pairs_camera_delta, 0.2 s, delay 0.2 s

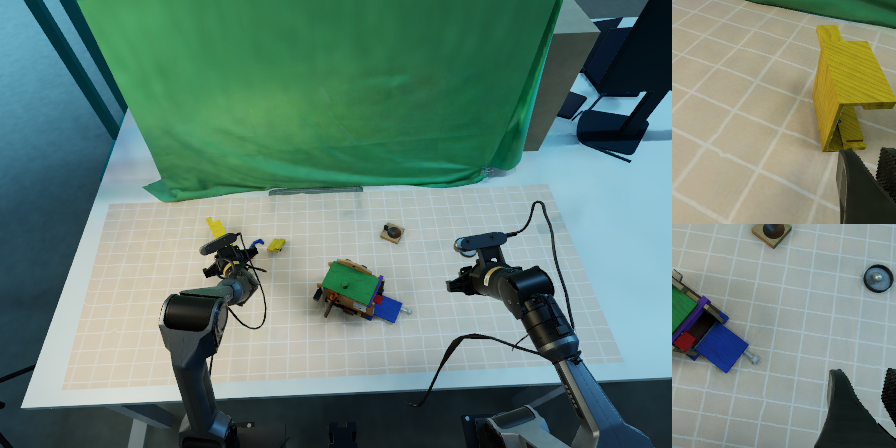R 276 105 855, -7 3 100, 98 -19 8, 24. L -301 72 1134, -40 -34 85, 87 -42 24, 16. Camera 1027, -2 -56 -83

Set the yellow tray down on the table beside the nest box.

R: position x=+3 y=-5 z=-12 rotation rx=+1.4 ry=-1.8 rz=-0.4 grip=-1 | L: position x=-12 y=+1 z=+6 rotation rx=+0.4 ry=-1.7 rz=-0.7 grip=+1
